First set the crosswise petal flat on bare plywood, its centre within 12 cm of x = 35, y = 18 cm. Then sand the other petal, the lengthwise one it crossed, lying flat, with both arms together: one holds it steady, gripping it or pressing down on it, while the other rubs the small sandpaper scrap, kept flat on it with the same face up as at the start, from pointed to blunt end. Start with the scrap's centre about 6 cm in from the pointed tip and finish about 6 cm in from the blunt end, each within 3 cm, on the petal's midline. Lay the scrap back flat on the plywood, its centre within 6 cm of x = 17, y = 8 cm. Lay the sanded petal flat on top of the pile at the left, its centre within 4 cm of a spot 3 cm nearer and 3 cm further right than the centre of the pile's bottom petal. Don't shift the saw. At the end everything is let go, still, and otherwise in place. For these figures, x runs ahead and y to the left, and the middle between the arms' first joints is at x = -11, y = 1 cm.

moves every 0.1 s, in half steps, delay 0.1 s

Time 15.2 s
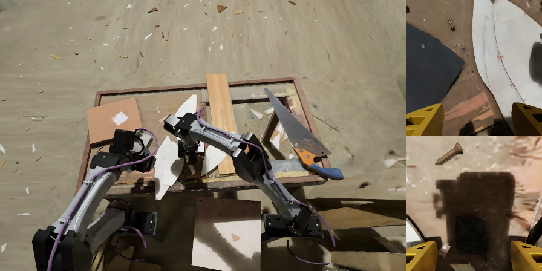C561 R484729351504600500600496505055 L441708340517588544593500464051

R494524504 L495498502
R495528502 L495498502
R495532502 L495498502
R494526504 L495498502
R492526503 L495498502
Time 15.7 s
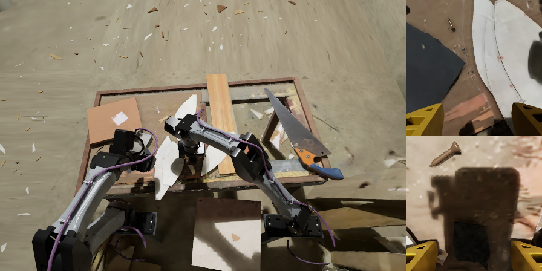C561 R484731351504600500600496505055 L441708340517588545593500464051

R494528504 L495498502
R495534502
R500500500
R500500500
R499500502
R499498502
R499496502
R499496502
R499502502
R500508500
R500510500501502503500
R500510500
R500510500
R500510500501502503495
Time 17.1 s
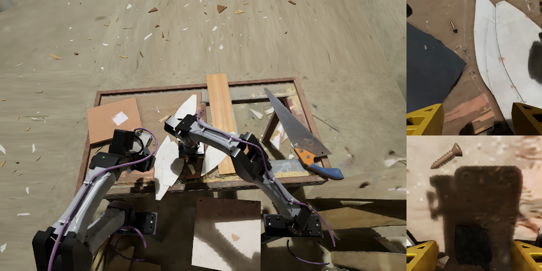C561 R484731351503600500600497505054 L440707340517587545594500465051

R500510500503500503495
R503510499501500503495
R504510500502500501495
R506510501503500499495
R509510500501500498495
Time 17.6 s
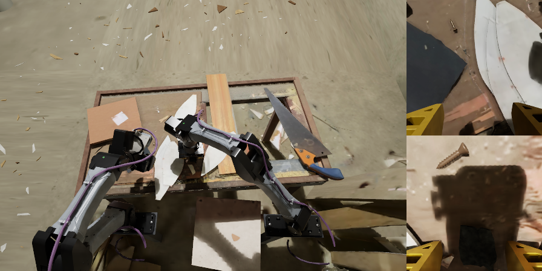C561 R483732351501600500600499504046 L440707340517587545594500465051

R509510500502500496495
R511508500502500496495
R511508500502500496495
R511508500502500496495
R511508500502500496495
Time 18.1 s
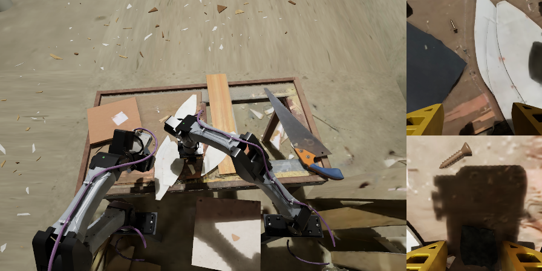C561 R483732351501600500600499504038 L440707340517587546594500465051

R511508500502500496495
R511510500502500496495
R509508500502500496495
R508508501502500496495
R508508501502500496495
